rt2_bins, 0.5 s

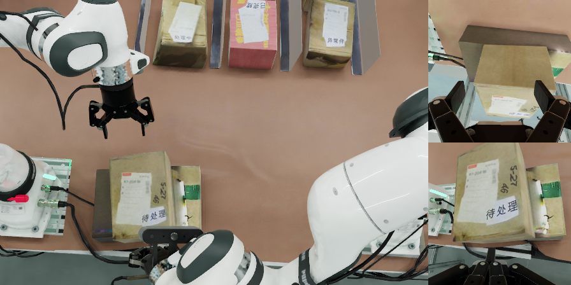R -182 123 230, 37 36 -85, 8 -93 -36, 0. L 88 215 219, -51 -1 -86, 15 -99 -8, 89. Camera -231 -14 1160, 31 0 -95, 4 -100 1

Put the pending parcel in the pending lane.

0 118 128 126 133 125 129 255 125 121 128 124 134 128 0
